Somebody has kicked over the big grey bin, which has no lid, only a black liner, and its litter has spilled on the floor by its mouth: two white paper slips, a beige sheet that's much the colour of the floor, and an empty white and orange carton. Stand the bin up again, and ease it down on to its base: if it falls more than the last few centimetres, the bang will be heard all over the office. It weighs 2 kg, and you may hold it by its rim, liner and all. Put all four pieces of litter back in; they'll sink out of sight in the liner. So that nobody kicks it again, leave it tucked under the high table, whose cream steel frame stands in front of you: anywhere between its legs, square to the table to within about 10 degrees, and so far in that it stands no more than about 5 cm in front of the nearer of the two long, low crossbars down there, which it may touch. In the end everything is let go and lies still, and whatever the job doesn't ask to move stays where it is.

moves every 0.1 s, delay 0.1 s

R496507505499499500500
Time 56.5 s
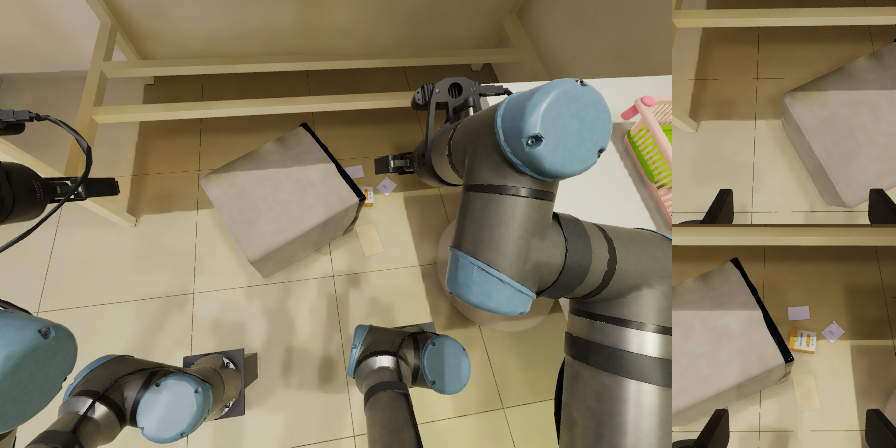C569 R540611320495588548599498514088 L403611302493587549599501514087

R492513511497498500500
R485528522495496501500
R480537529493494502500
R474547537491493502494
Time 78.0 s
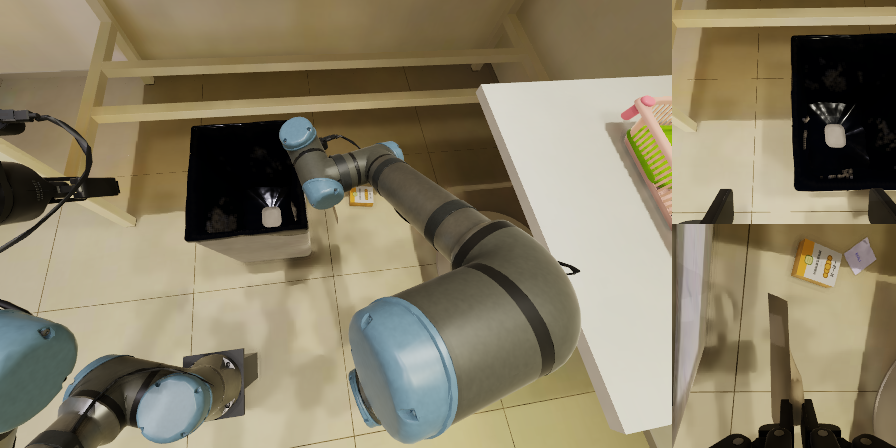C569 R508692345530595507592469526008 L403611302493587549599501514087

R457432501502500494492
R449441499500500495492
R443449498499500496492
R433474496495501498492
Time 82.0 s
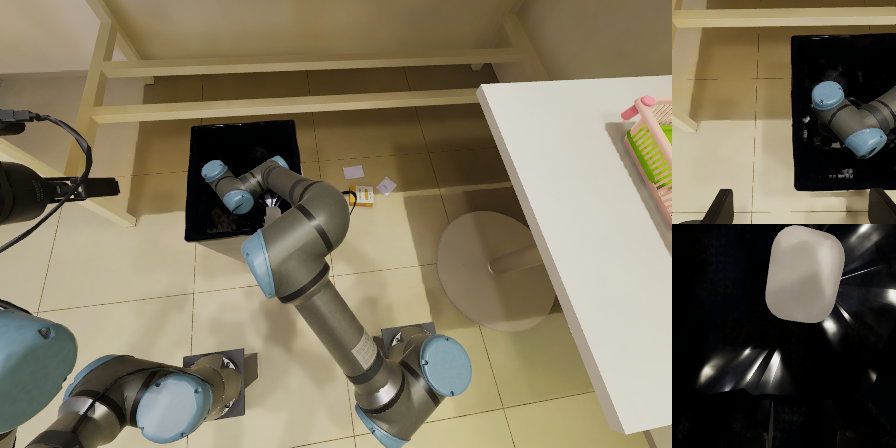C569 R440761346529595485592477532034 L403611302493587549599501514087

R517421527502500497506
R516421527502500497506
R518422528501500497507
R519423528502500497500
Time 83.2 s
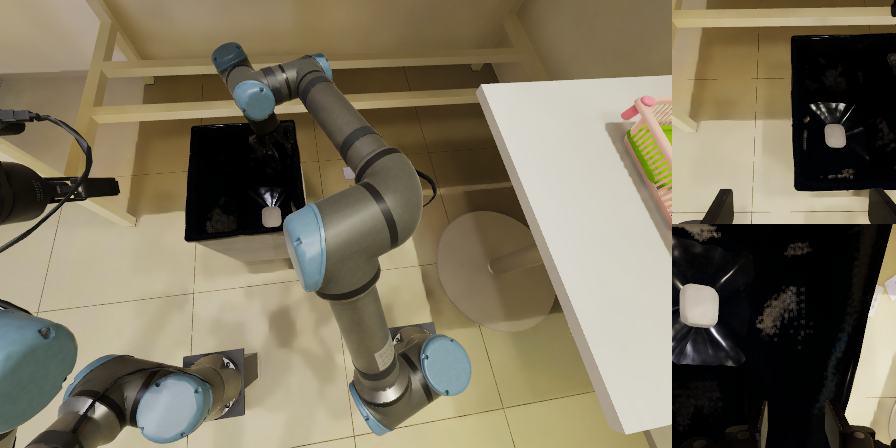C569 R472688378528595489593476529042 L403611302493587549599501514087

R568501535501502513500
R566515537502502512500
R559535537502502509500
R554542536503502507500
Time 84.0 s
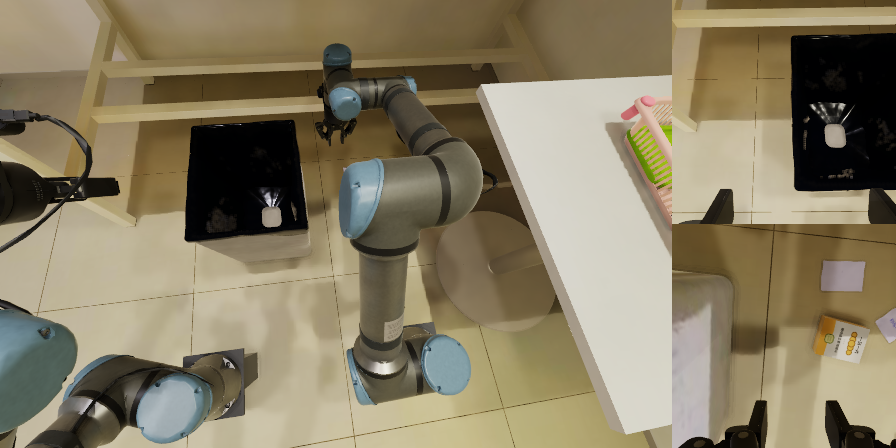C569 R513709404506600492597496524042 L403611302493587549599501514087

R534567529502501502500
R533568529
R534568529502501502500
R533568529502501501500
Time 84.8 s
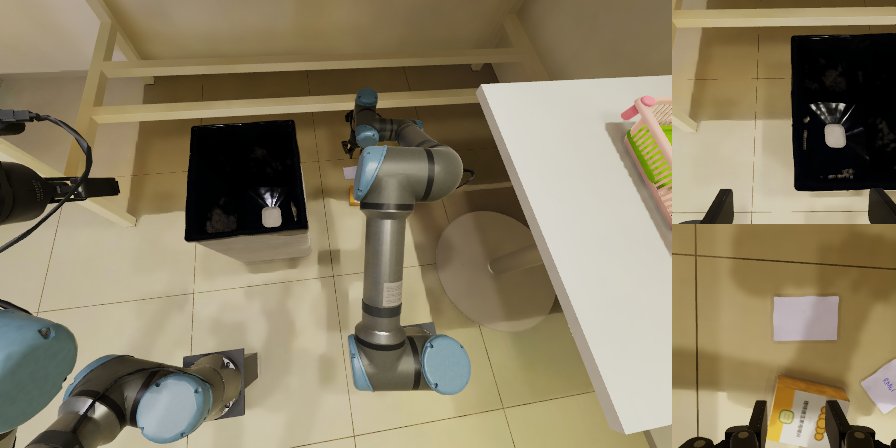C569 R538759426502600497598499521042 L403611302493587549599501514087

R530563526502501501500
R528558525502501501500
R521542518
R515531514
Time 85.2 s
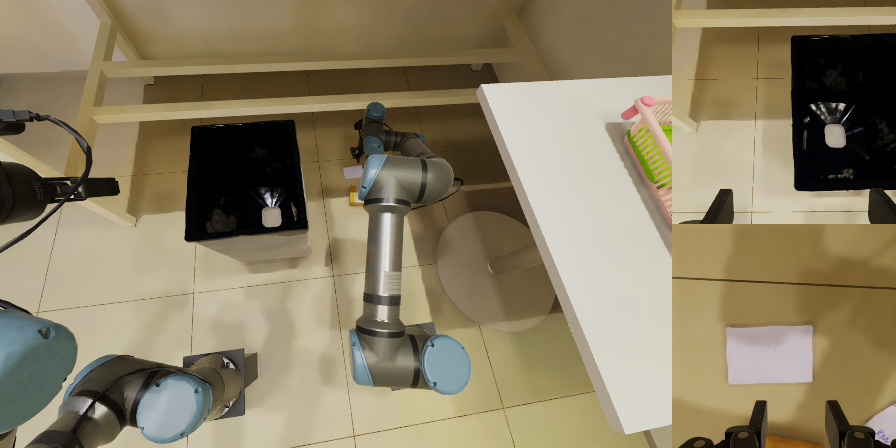C569 R549781435500600499598500519042 L403611302493587549599501514087

R507514506
R503506503
hold
R500498501
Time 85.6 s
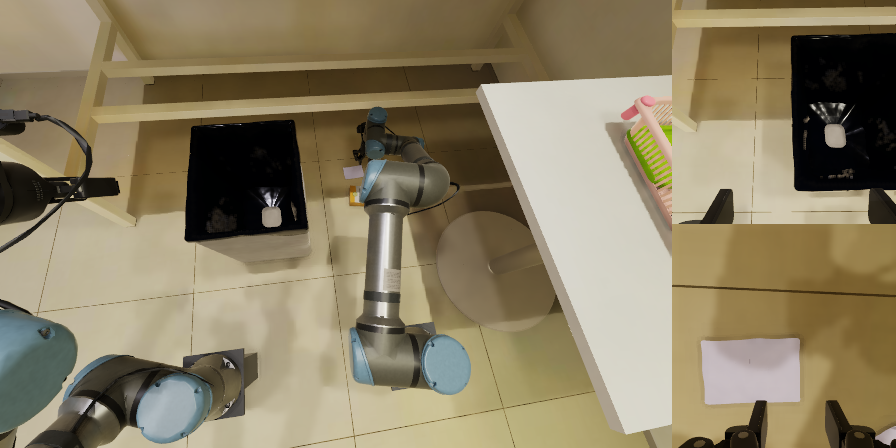C569 R552787438500600500598500519042 L403611302493587549599501514087

R500498501
R500498501
R500498502
R500498501
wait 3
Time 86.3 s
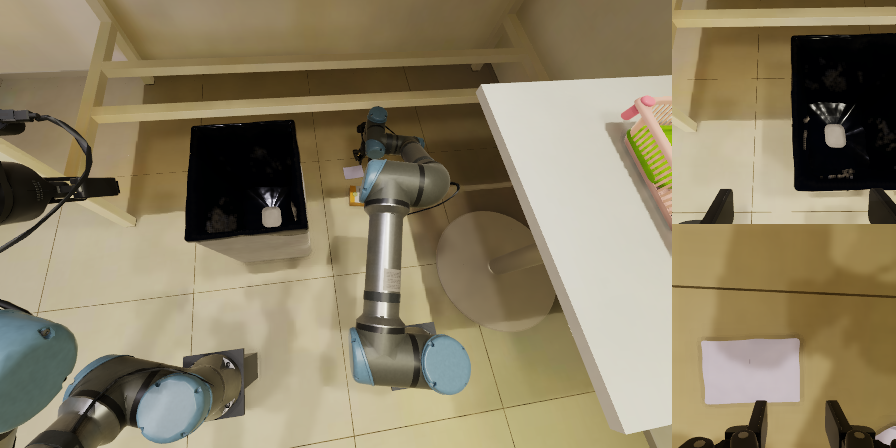C569 R552787438500600500598500519042 L403611302493587549599501514087

hold
R500508501
R500516502500499501500
R500530502
R500539500
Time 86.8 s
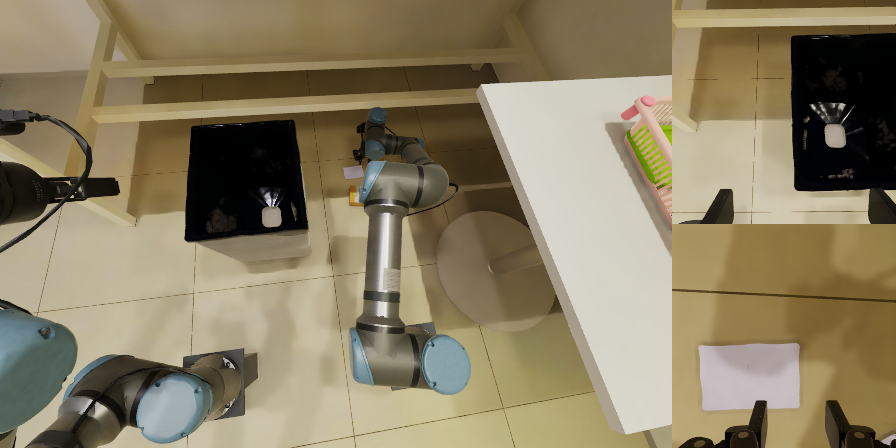C569 R552790439500600500598500520042 L403611302493587549599501514087

R500540499
R500534499
R500527499
R500524498
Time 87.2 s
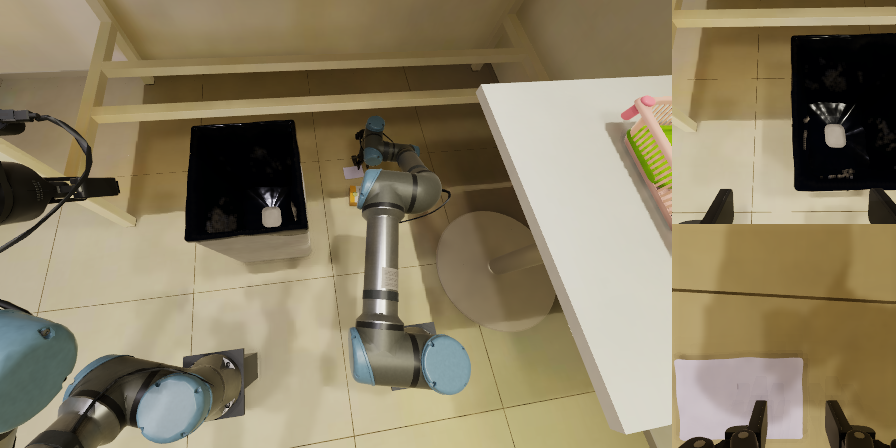C569 R552802439500600500598500520042 L403611302493587549599501514087

R500515497500499500460
R500508498500499500460
R500503498500500500461
R500501499500500500476
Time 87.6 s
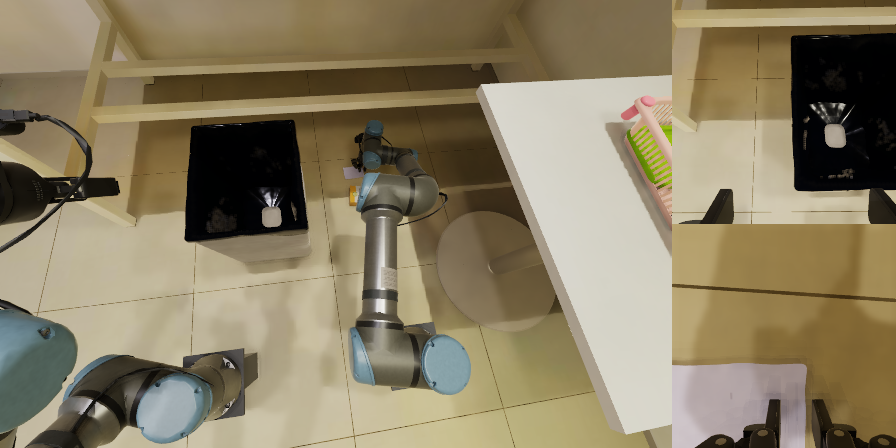C569 R552806439500600500598500521016 L403611302493587549599501514087

R500503497499500500492
R500502499500500500492
R500500500500500500492
R500503498
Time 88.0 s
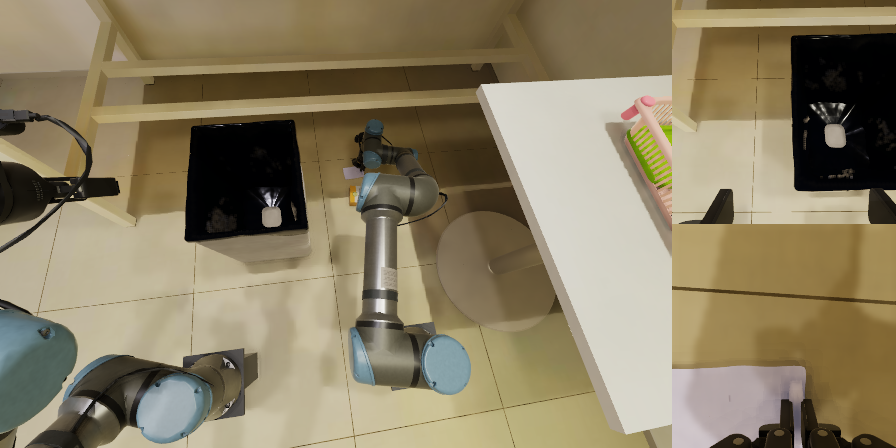C569 R552806439500600500598500521008 L403611302493587549599501514087

hold
hold
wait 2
R500491499
R500480500
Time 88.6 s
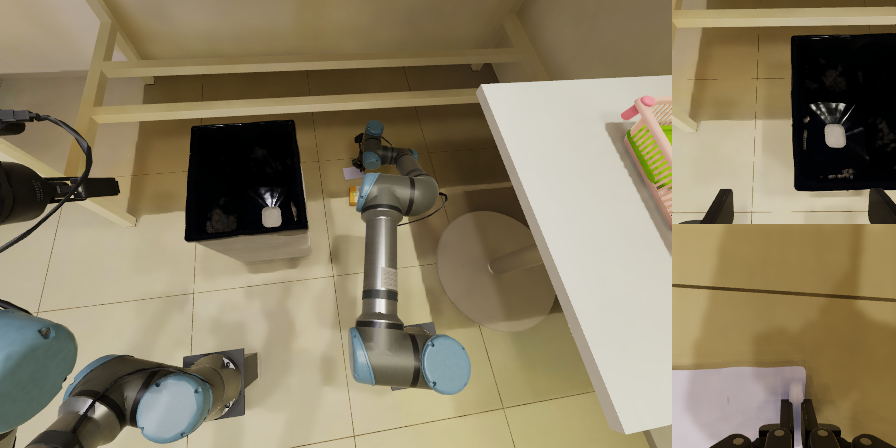C569 R552806439499600500598500521008 L403611302493587549599501514087

R500458500
R499442502
R492431494501501498492
R486428489501501496492
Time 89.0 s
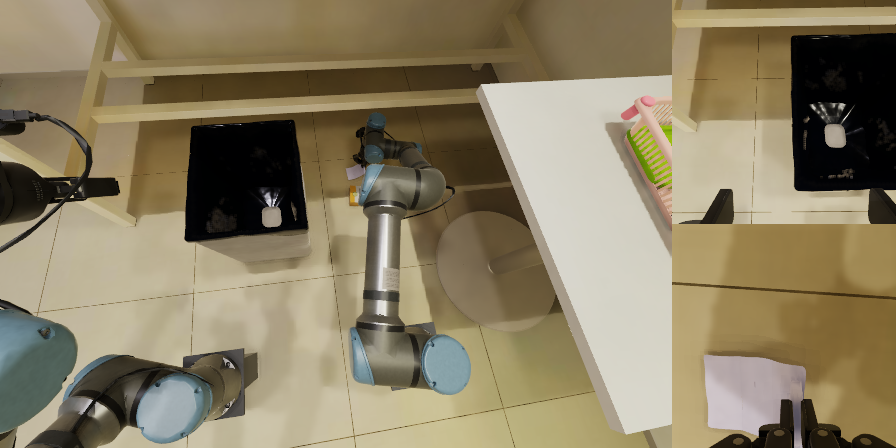C569 R552792438500600500598500521008 L403611302493587549599501514087

R476427478501501494492
R472427474502500493492
R467429469502501492492
R467429469503501491492
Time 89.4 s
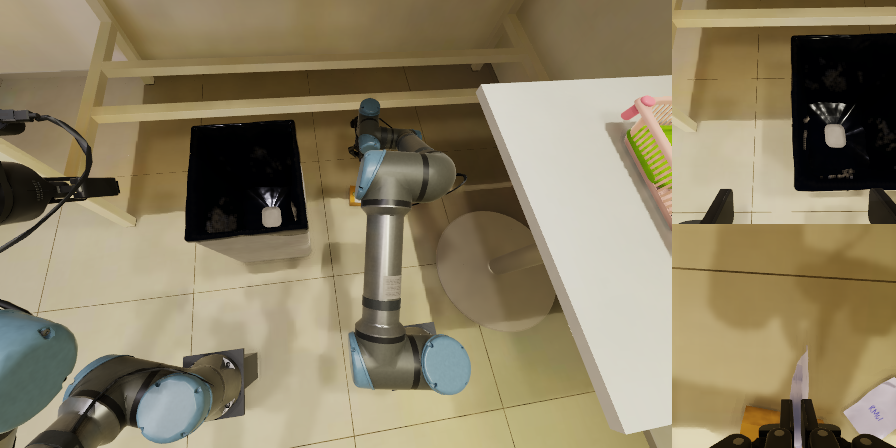C569 R543767429507600501598493520008 L403611302493587549599501514087

R467430469502501492492
R467429468502501492492
R467429468502501492492
R466430467502501491492
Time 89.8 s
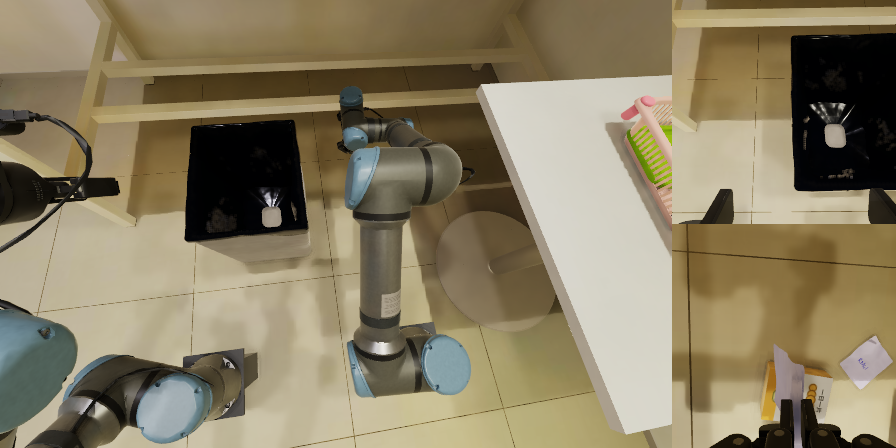C569 R532742417518598503597482519008 L403611302493587549599501514087

R466431468502501492492
R465431468502501492492
R464431467502501493492
R463432466502500493492
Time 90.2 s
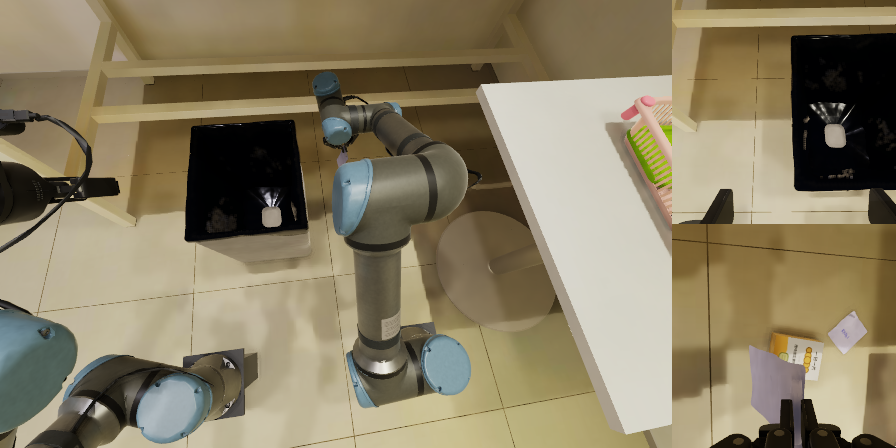C569 R520717405528596505594472517008 L403611302493587549599501514087

R461434466502501493492
R460435466502501493492
R457436466502501494492
R456437465502500495492
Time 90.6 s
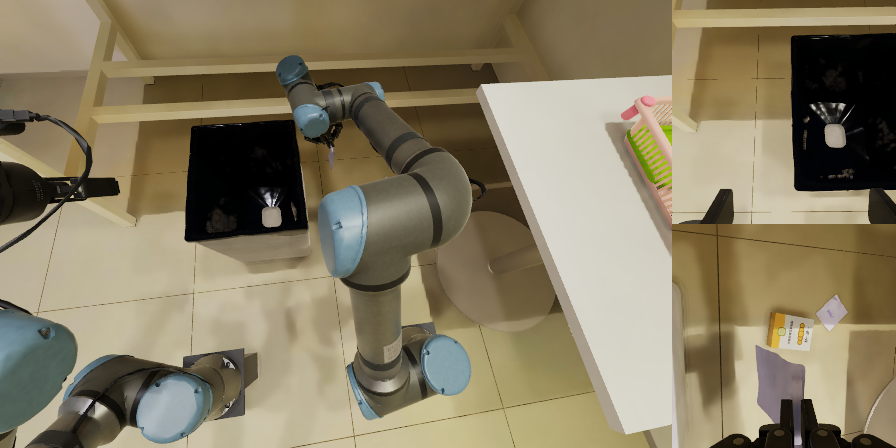C569 R506694392537593506592463515008 L403611302493587549599501514087

R453439465502500495492
R452441465502500496492
R448445464502501497492
R446449463501501498492
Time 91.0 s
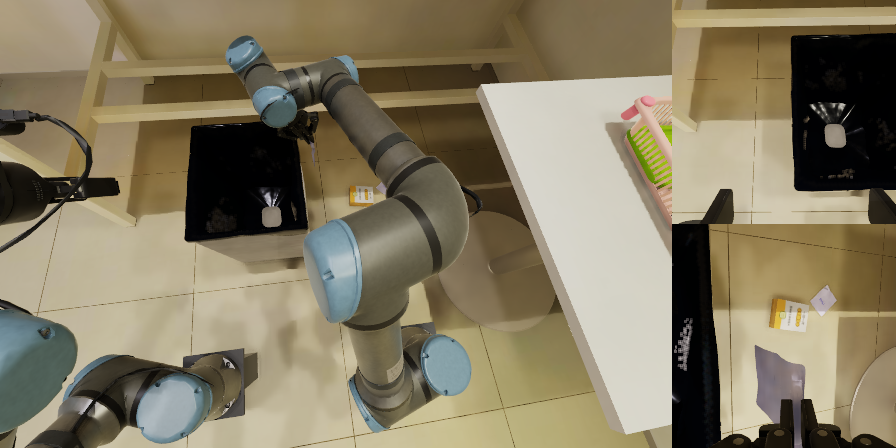C569 R489673379542590507589457515008 L403611302493587549599501514087

R440467460
R437485457499500499492
R442521458497500501492
R449543463495500502492
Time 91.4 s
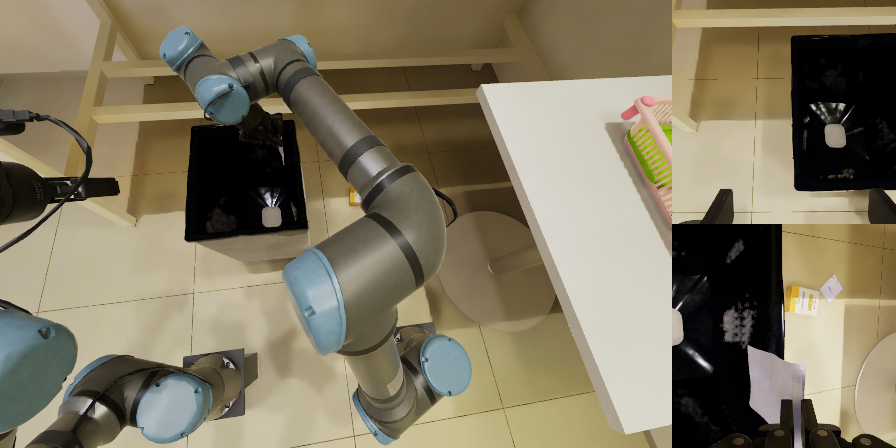C569 R468663364544590507589456514008 L403611302493587549599501514087

R462565470494500503492
R469571475494500503492
R478577480494500504492
R481578483495500504492
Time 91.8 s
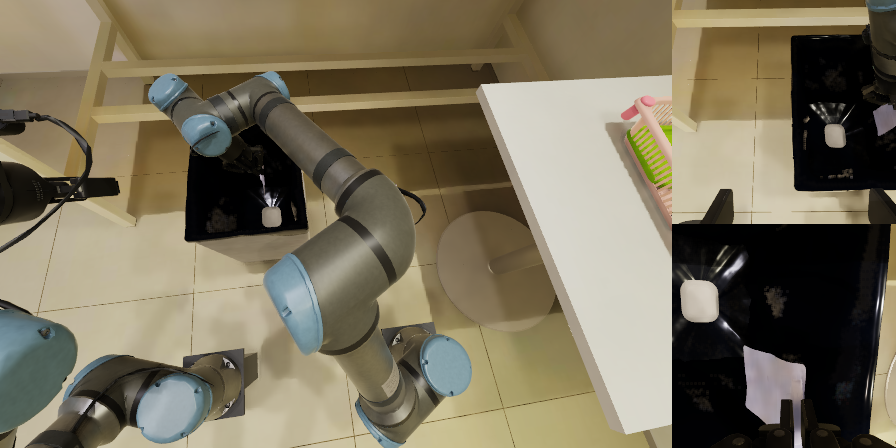C569 R454685353540592500590460517008 L403611302493587549599501514087

R484579484495500504492
R484579484495500504492
R484579484494500504492
R484579484494499504492
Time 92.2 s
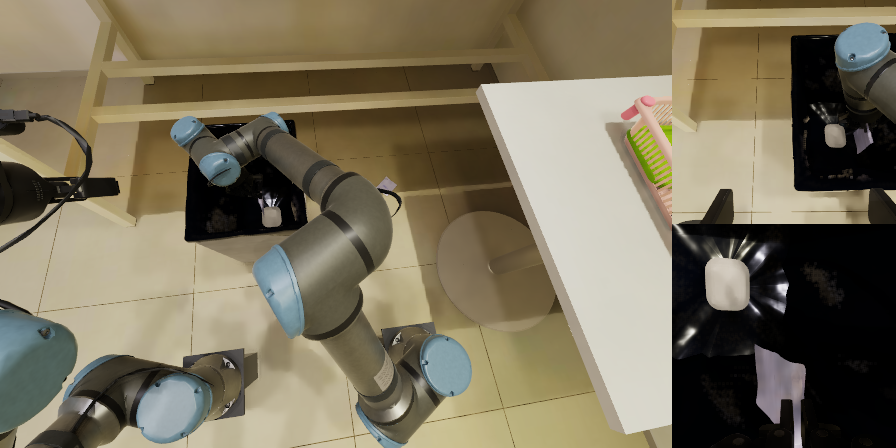C569 R448714348535593494592466519008 L403611302493587549599501514087

R484579484494499504492
R484579484494500504492
R484579484495500504492
R483579485495500504492
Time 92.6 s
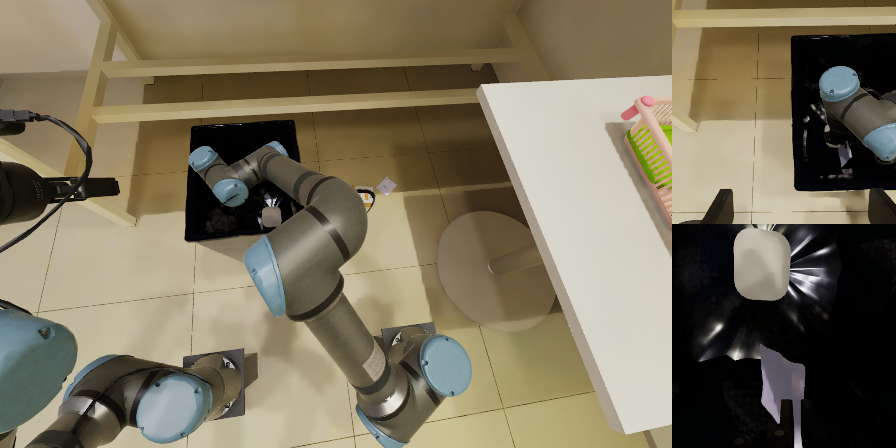C569 R443743342531594487594472522008 L403611302493587549599501514087

R484573486495499504492
R486567487495500503492
R490549490496500503492
R492536493498500502492
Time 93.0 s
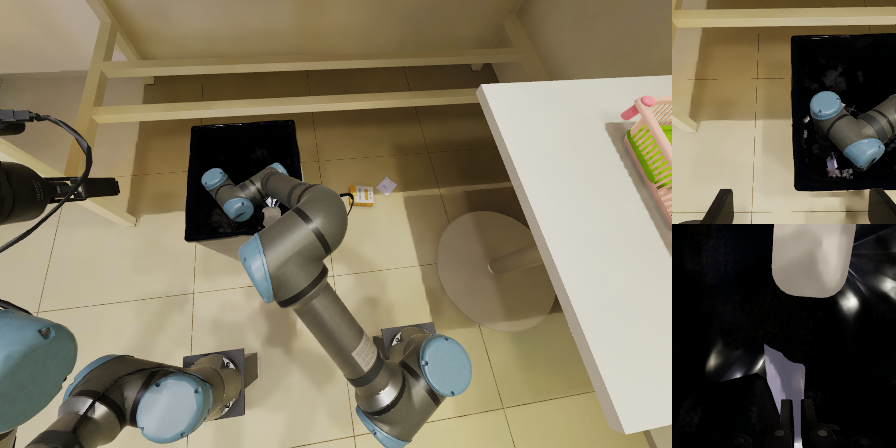C569 R438770337527594481595478523008 L403611302493587549599501514087

R495517497
R498507499
hold
hold
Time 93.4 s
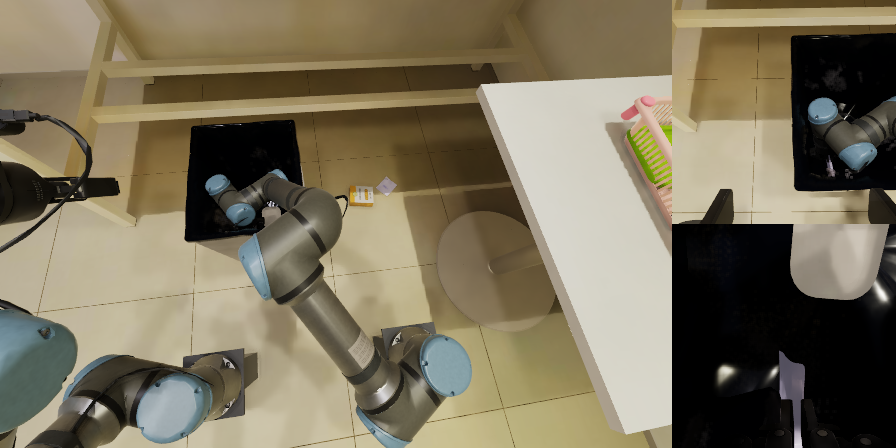C569 R436776336525595480595480524008 L403611302493587549599501514087

hold
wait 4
R499498500500500500524
R499498500500500500524
R499497500500500500526
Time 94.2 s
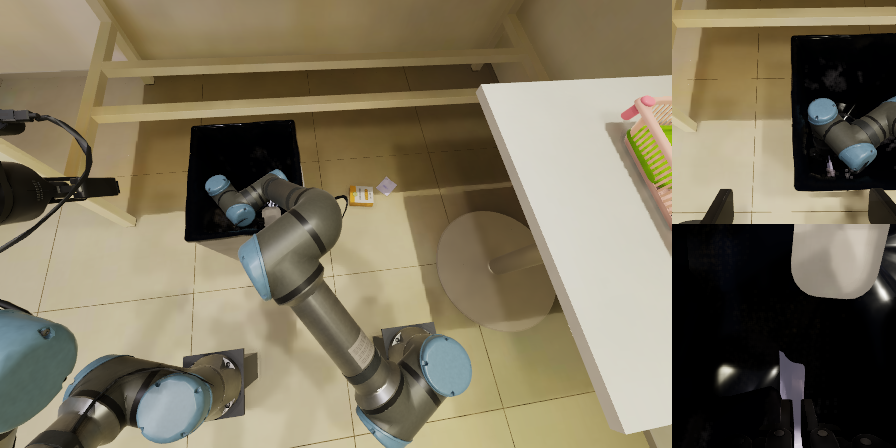C569 R436776336526595480595480524014 L403611302493587549599501514087

R500496501500500500514
R502487503
R505479505500500499500
R511461510499500497500
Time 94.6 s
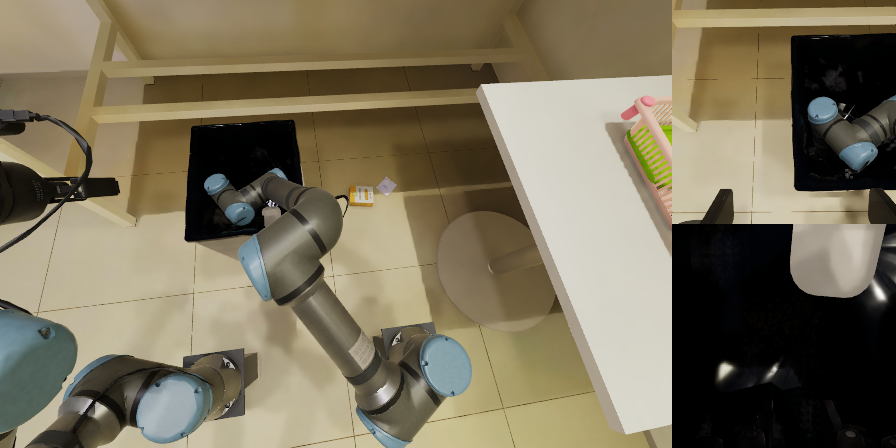C569 R436773336526595480595479524034 L403611302493587549599501514087

R516448514499500496500
R520432518499500496500
R521426520500500496500
R522423520499500495506
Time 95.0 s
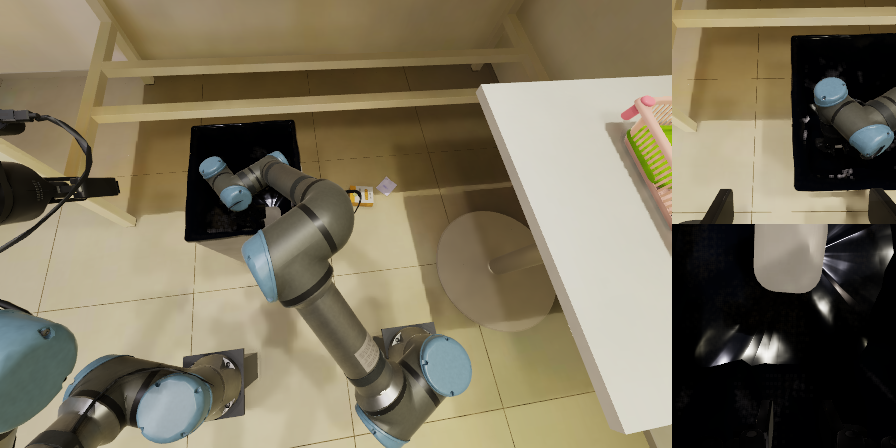C569 R442754341530593479594475524034 L403611302493587549599501514087

R522423520499500495506
R523423520499500495507
R524423521499500496500
R527425523499499496500
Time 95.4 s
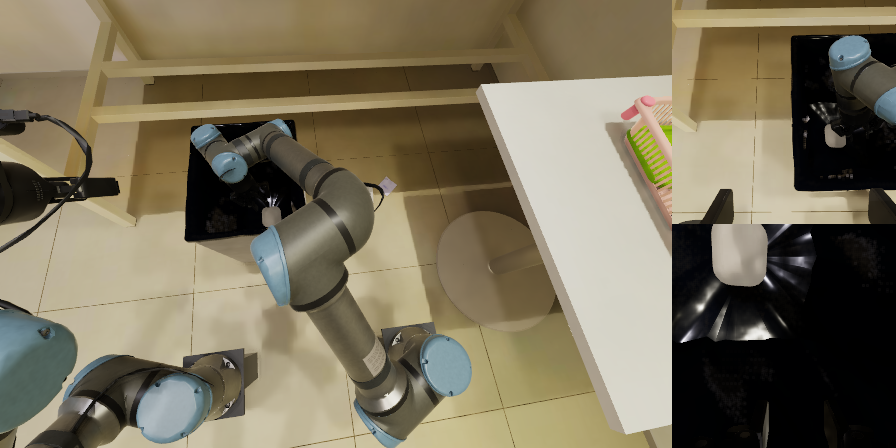C569 R450725348536591478592470525041 L403611302493587549599501514087

R530427525498499497500
R537432527498497498500
R542436530498496500500
R551446533497494503500
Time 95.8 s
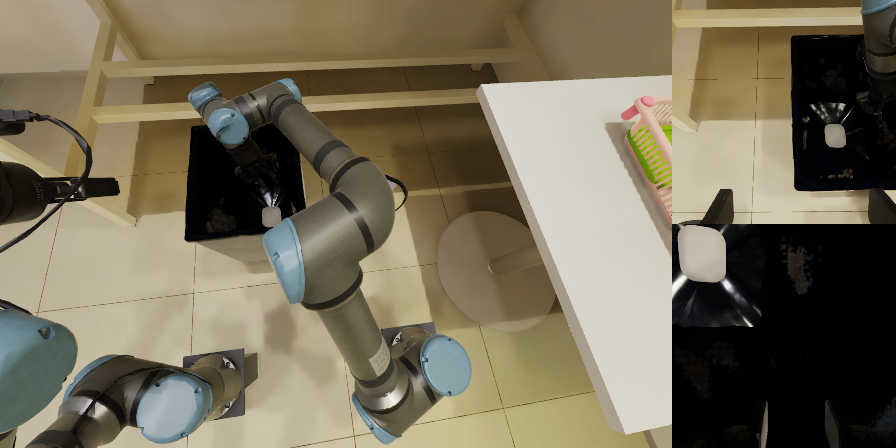C569 R461699357539589476590467527042 L403611302493587549599501514087

R557454535496494505500
R565473537495492508505
R569486538495490510505
R571505538496489511500
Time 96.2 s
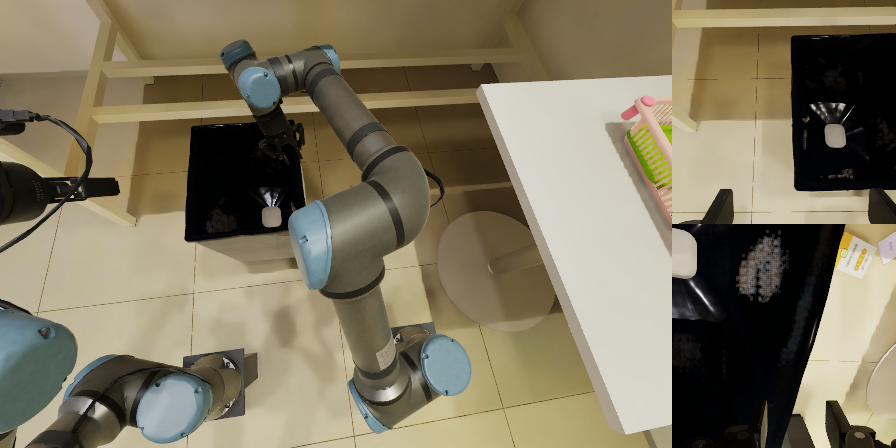C569 R482685370535590475590475537044 L403611302493587549599501514087

R570514537496489511500
R568528535497490510500
R566534534497491509500
R562544531498492507500
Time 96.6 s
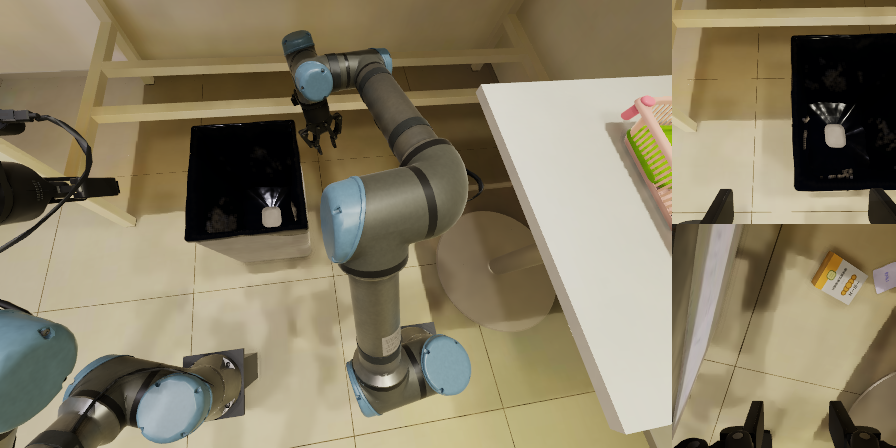C569 R507691384526593475586489550047 L403611302493587549599501514087

R559549530498492506500
R555556528499493505500
R554558528500493504500
R551562526501494503500
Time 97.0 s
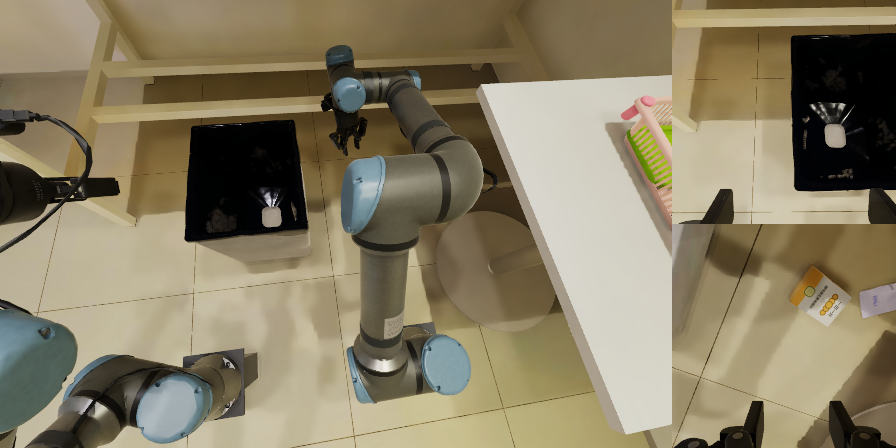C569 R528708396521595476581497558047 L403611302493587549599501514087

R549563525501494503500
R548565523501494502500
R547566523500494502500
R547567523500494502500
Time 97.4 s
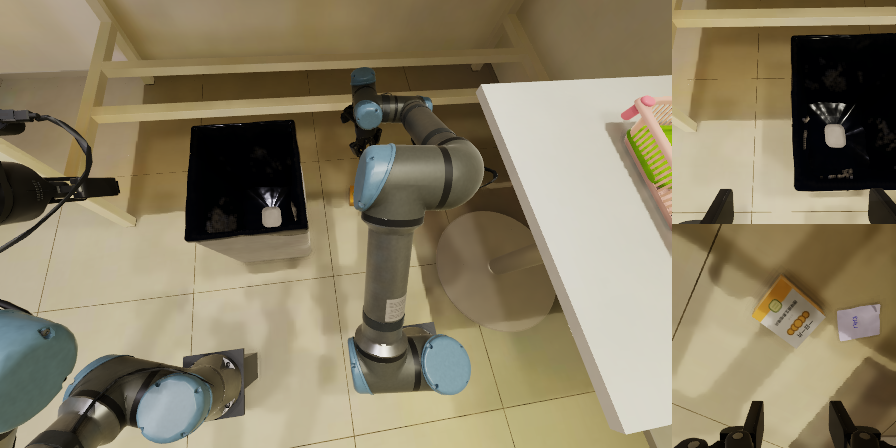C569 R546730405519596480576498564047 L403611302493587549599501514087

R547566524501495502500
R547566523501495502500
R547566523501495502500
R547566523501494503500
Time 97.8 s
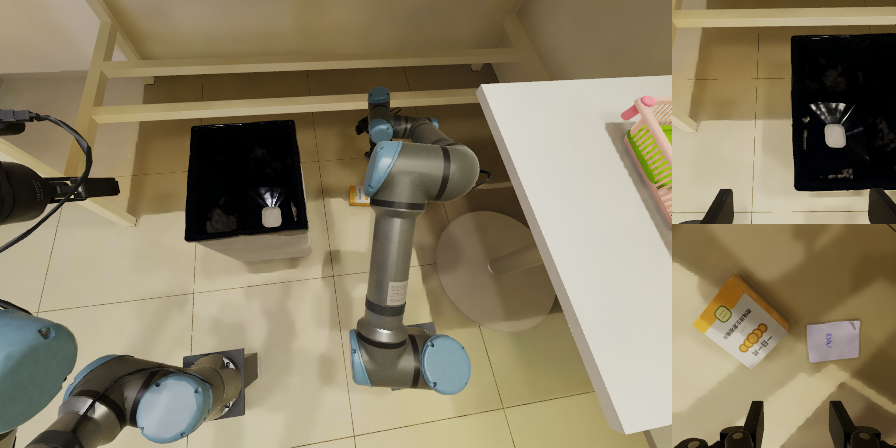C569 R563754414518597482572499570047 L403611302493587549599501514087

R547566523502494503500
R543561521501495502500
R539557519501496502500
R529543514500497501500
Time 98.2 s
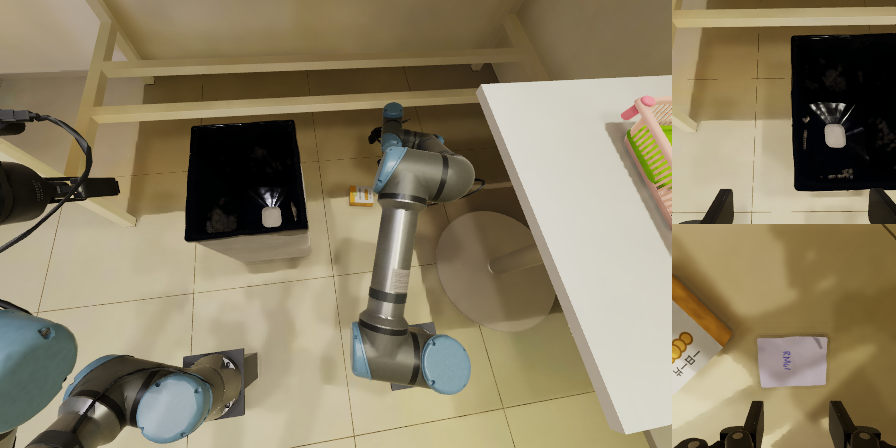C569 R579776423516598486567500574047 L403611302493587549599501514087

R522533509500497501500
R510516504
R505508500
R501502499
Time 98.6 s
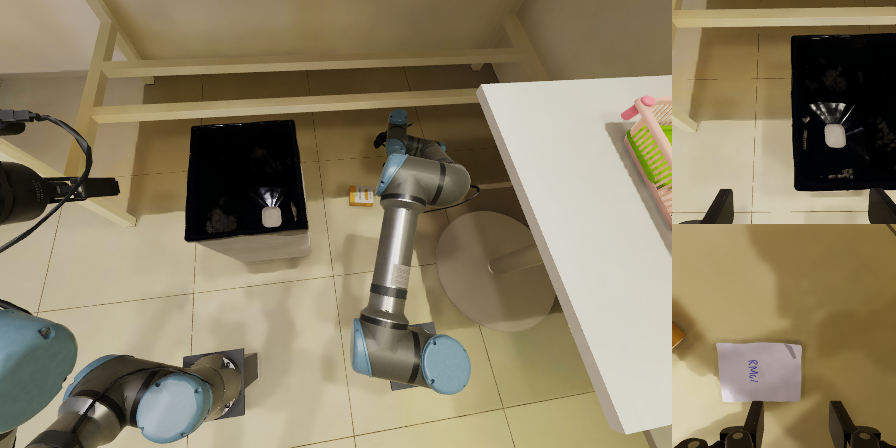C569 R585786427516598487564500576047 L403611302493587549599501514087

R501502499
R501502499
R501502499
R501502498
R500502499
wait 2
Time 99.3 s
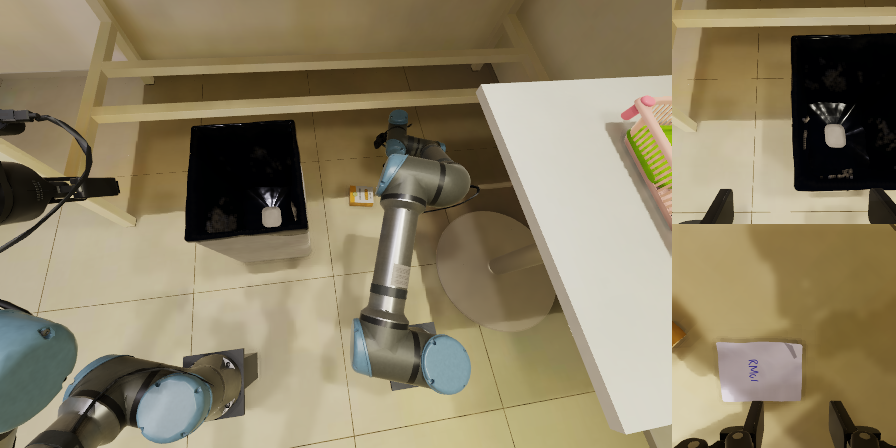C569 R586786427516598486564500576047 L403611302493587549599501514087

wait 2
R502508499
R503516498
R506529497500501500500
R508535497
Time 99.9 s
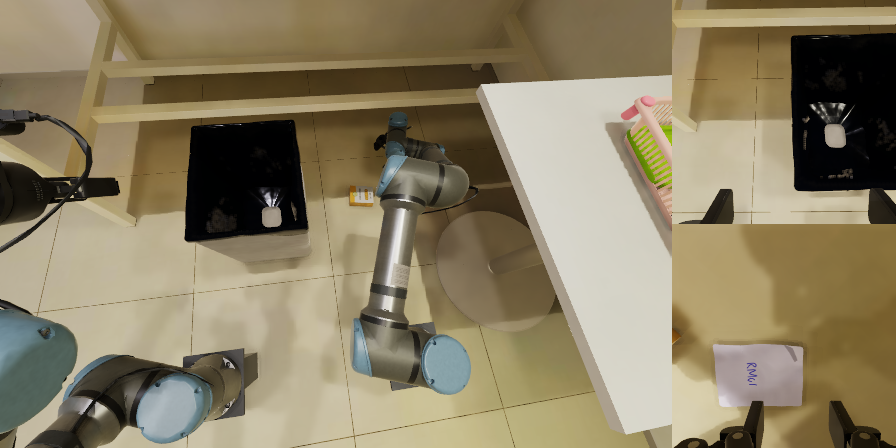C569 R586790426516598486564500576047 L403611302493587549599501514087

R508535497
R506530497
R505523497
R504520497
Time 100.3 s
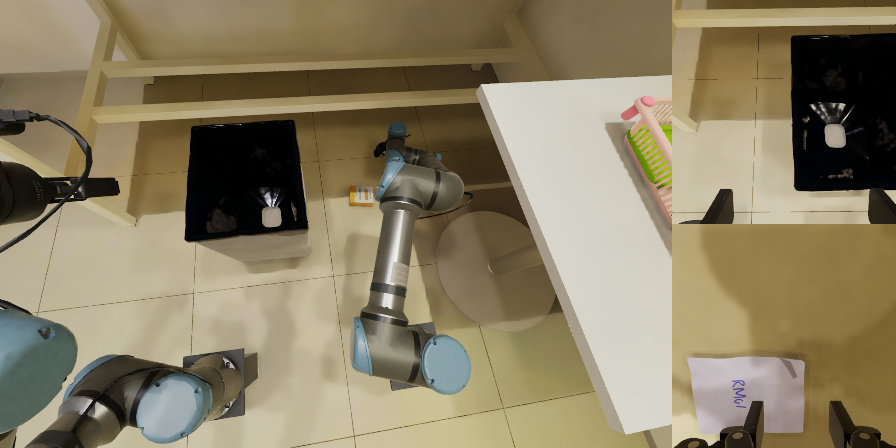C569 R589802425516598486565501576047 L403611302493587549599501514087

R503511499501501500460
R501505501501501500460
R500500501500501500460
R500499500500500500472
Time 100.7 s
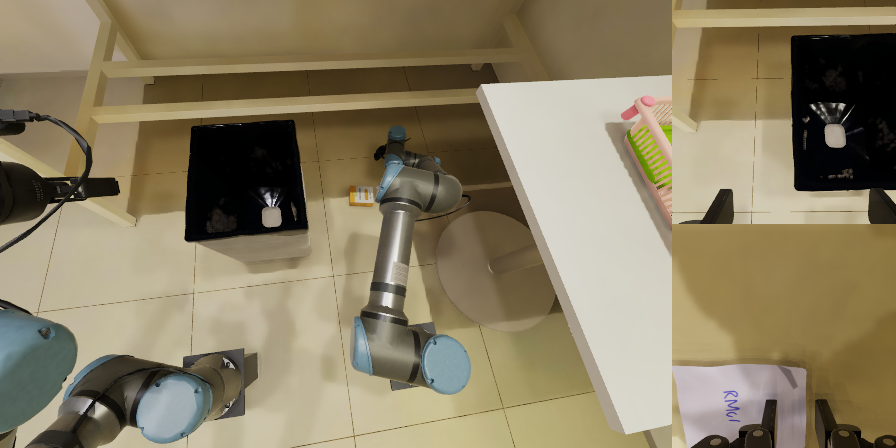C569 R589806424516598486566500575021 L403611302493587549599501514087

R500500499500500500487
R500500500500500500492
R501497503500500500492
R500498501500500500492
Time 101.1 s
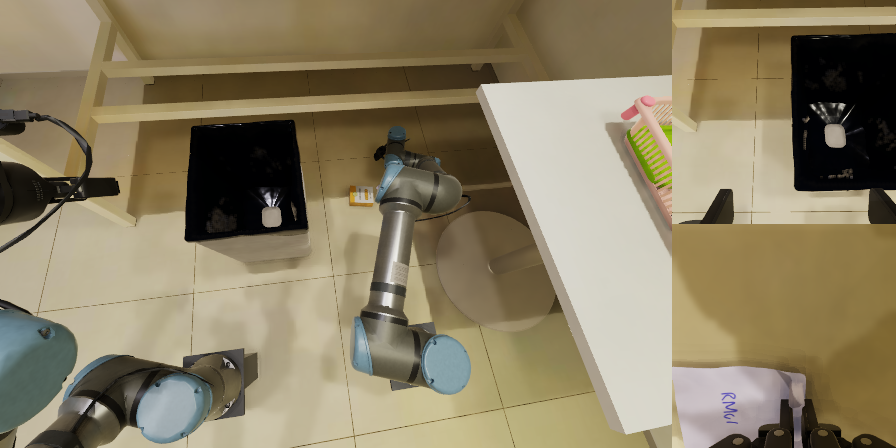C569 R589806424516598486566500575008 L403611302493587549599501514087

hold
hold
R500499502
hold
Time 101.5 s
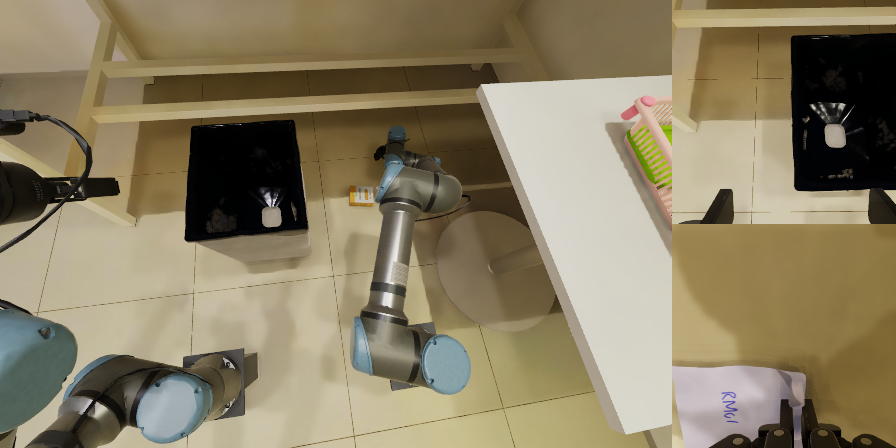C569 R589806424515598486566500575008 L403611302493587549599501514087

hold
hold
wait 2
R500491499
R500481499
